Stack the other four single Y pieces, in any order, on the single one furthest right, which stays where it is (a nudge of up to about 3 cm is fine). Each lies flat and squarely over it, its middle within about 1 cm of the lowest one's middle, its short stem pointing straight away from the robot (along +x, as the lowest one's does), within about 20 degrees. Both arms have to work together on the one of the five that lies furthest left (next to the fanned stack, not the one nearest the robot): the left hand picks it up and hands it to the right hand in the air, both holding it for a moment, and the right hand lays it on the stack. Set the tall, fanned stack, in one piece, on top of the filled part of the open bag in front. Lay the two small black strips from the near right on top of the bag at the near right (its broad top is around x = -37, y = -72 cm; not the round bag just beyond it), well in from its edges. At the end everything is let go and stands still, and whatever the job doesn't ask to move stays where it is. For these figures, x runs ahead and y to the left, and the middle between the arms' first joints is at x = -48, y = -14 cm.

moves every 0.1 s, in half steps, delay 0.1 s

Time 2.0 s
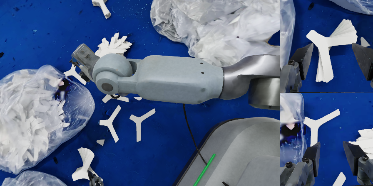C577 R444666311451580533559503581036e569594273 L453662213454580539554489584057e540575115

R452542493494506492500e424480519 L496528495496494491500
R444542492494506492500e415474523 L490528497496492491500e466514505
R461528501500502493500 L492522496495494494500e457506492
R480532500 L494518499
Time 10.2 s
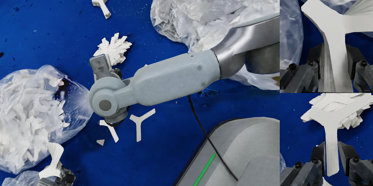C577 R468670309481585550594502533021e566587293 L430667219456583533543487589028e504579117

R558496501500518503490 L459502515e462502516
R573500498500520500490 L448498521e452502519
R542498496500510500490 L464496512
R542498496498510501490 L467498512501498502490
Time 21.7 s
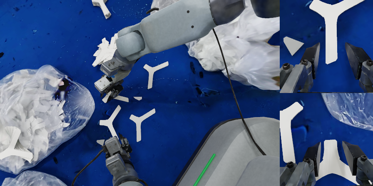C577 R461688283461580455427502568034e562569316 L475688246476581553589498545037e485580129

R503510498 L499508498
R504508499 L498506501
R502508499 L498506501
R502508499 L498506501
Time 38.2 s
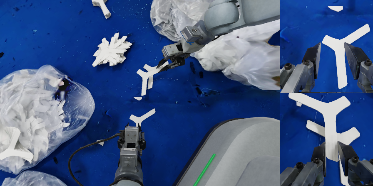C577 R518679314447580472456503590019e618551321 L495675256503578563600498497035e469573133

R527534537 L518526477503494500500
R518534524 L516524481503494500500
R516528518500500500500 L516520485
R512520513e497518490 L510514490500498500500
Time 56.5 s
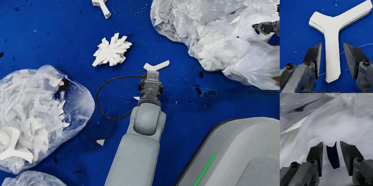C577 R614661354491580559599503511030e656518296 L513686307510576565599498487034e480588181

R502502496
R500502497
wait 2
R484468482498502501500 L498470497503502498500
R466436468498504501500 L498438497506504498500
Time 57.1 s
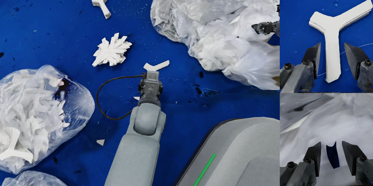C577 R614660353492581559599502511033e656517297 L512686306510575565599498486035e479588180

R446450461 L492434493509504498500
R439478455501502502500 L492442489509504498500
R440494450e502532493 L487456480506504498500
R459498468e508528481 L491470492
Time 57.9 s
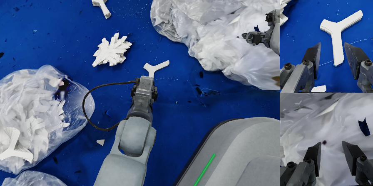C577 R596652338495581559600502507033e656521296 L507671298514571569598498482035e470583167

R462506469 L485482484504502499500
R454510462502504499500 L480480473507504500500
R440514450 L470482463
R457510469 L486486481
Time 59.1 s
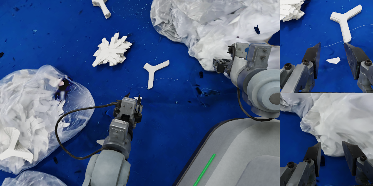C577 R571662317497581559600503502033e650556278 L494662281519565574597498476035e460572148

R477568480e470558453 L477480465506502498500
R485568486e472550456 L478482467
R496544491 L484488479
R500534500 L490488487504502499500
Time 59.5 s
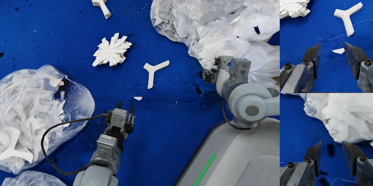C577 R566673312497581558600503501033e645566270 L489660274520563575597498475035e459568140

R498536501 L490486487
R502536499 L484492482
R503530500 L490490487502502499500
R501524502 L494490492
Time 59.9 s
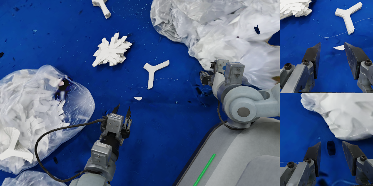C577 R566680312497581558600503502033e642569268 L487658271522561576597498474035e458565137

R500518500 L491494494
R499516498 L494492495503500500500
R500516500 L495492496
R500516500 L495494494
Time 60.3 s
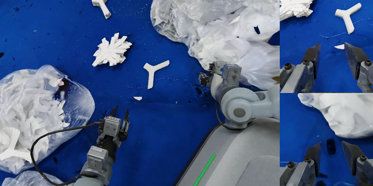C577 R566684312497581558600502502033e641571268 L485657269522560577596498473035e458564135

R500516500 L496494495
R499512498 L498496497
R500504500
R499502498
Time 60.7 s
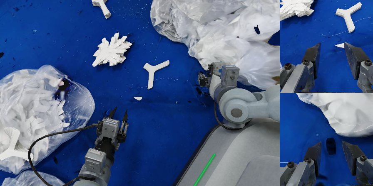C577 R566686313497581559600502502033e640572267 L484657268522560577596499473035e458563135

hold
hold
hold
hold
hold
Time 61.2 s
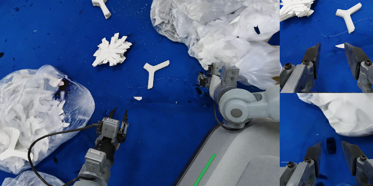C577 R566686312497581559600502501033e640572267 L484656268522560577596499473035e458563134

hold
R501506502502496499500
R502510503502492499500
R504514502500492500500
R505514504500494500500
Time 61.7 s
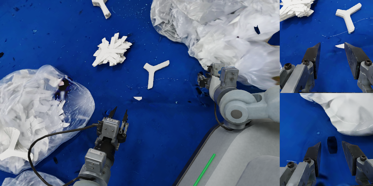C577 R566687313495581559600503505033e640572267 L484656268522560577596499473035e458563134

R506512501
R506508501
R501506502
R500506500
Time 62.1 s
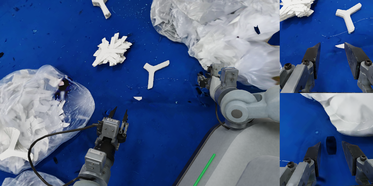C577 R566689313494581559600503507033e640572268 L484656268522560577596499473035e458563134

R500506500
R502508499
R500500500
R500500500500500500500
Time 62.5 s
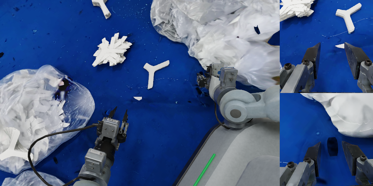C577 R566690314494580559600503507033e639573268 L484656268522560577596499473035e458563134

R502498499
hold
R502500499500500500495
R501502502500500500495
R501504502500500500490
R503504500500500500490
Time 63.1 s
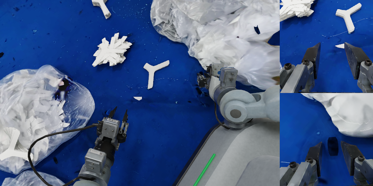C577 R566690314493580559600503507029e639573268 L484656268522560577596499473035e458563134

R503504498499500498490
R505502496499500498490
R505502496499500498490
R506502498499500498492
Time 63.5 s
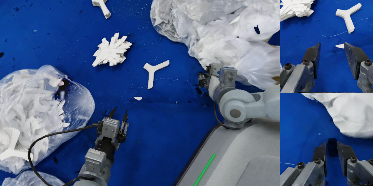C577 R565690314493580560600504507015e639573268 L484656268522560577596499473035e458563134

R504502499499500498494
R504502499499500498494
R504502499499500498495
R506502498499500498495
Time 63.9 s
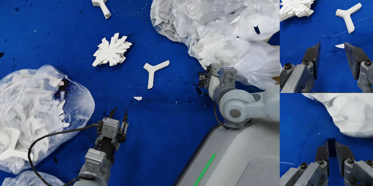C577 R565690314493580559600504507012e640572268 L484656268522560577596499473035e458563134

R506458498499500498505
R504412499
R499390506
R502388506
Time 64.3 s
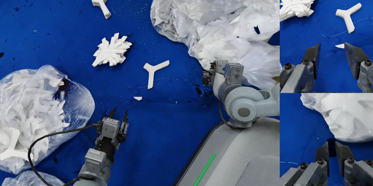C577 R566679314494580559600502507012e644567271 L484656268522560577596499473035e458563134

R524400522e546434521
R540410537e549420529
R553436545
R551456545
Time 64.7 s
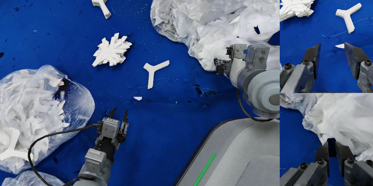C577 R572661319494581559600503507012e652553276 L484656268522560577596499473035e458563134

R552466543
R555472547
R556478548
R559482549
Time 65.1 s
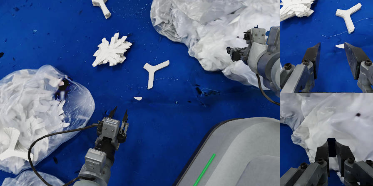C577 R584655328493581558600504507012e658537283 L484656268522560577596499473035e458563134

R560492550500502497500e514450505
R561500549e512462496
R558502544
R541502529
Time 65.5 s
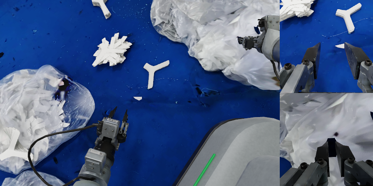C577 R593654336494581558600504506012e660529284 L484656268522560577596499473035e458563134

R533504525
R530506523
R530506523
R524504519
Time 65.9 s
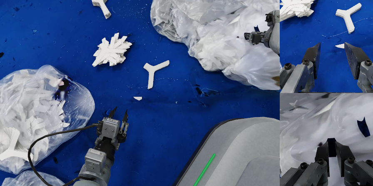C577 R600655341494581559600503506012e661525284 L484656268522560577596499473035e458563134

R519502516
R515502514
R514502512
R514502512
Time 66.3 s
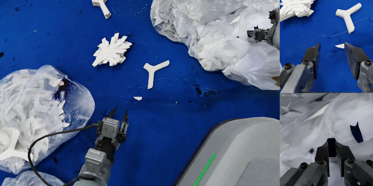C577 R603656344494581559600503506012e661524284 L484656268522560577596499473035e458563134

R513502510
R511502512
R508502507
R502500503
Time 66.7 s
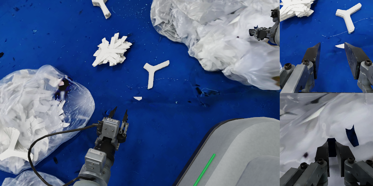C577 R606656345494581559600503506012e661524284 L484656268522560577596499473035e458563134

hold
hold
R500506500
R500512500
R500508500
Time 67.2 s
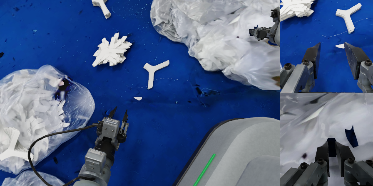C577 R606657345494581559600503506012e661524284 L484656268522560577596499473035e458563134

R500508503
R498512501
R500512500
R500508500
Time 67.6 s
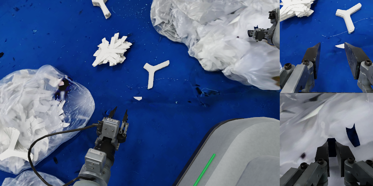C577 R606659346494581559600503506012e660526284 L484656268522560577596499473035e458563134

R500506500
R500506500
R500500500
R500500500
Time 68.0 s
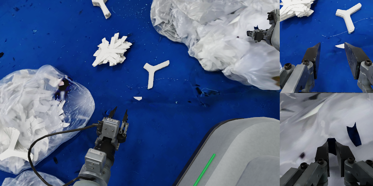C577 R606660346494581559600503506012e660527284 L484656268522560577596499473035e458563134

hold
hold
R500500500500500500524
R500500500500500500524
R499500498500500500517
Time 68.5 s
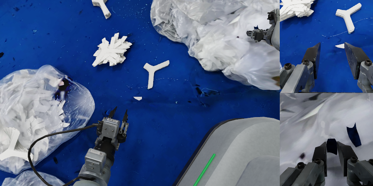C577 R606660346494581559600503506023e660527284 L484656268522560577596499473035e458563134

R500502497499500498506
R502502496
R500502497
R500502497
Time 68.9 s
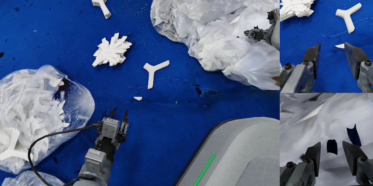C577 R606660346495581559600502506035e660526284 L484656268522560577596499473035e458563134

R500502497
R500464497
R500426497
R496406501
R496406501
R499442498e514462465
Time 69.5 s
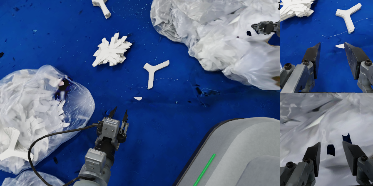C577 R606646346495581558600502506035e662516283 L484656268522560577596499473035e458563134

R498478501e507490480
hold
R500498503
hold
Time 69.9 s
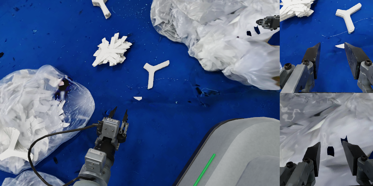C577 R606642345495581558600502506035e664512280 L484656268522560577596499473035e458563134

hold
hold
hold
hold
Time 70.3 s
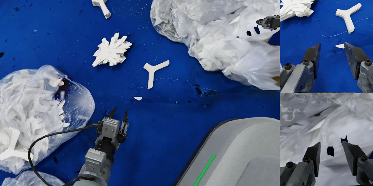C577 R606642345495581558600502506035e664512280 L484656268522560577596499473035e458563134

hold
hold
hold
hold
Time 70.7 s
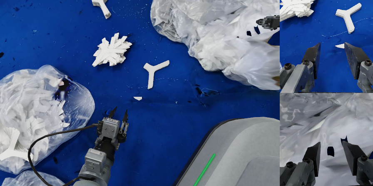C577 R606642346495581559600502506035e664512279 L484656268522560577596499473035e458563134

hold
hold
hold
hold
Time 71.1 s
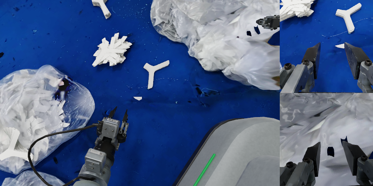C577 R606642346495581559600502506035e664512279 L484656268522560577596499473035e458563134

done
